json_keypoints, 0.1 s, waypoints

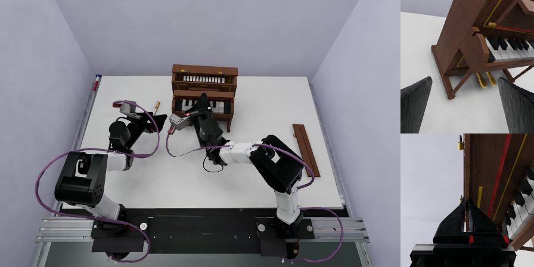R 434 6 247, 95 29 11, 13 -4 -99, 5. L 403 188 170, 88 -48 2, -44 -79 44, 81. Camera -159 19 971, 51 -1 -86, 1 -100 1
{"right": {"points": [319.8, -28.6, 233.8, 432.4, 6.3, 259.6, 435.6, 5.5, 234.9]}, "left": {"points": [297.7, 245.3, 166.9, 381.3, 148.7, 191.7, 425.2, 227.8, 147.7]}}

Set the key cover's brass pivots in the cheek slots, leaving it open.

{"right": {"points": [324.0, -29.3, 224.9, 436.7, 6.3, 248.3, 439.2, 5.6, 228.5]}, "left": {"points": [297.2, 244.6, 166.4, 380.9, 148.0, 191.2, 424.9, 227.7, 147.4]}}
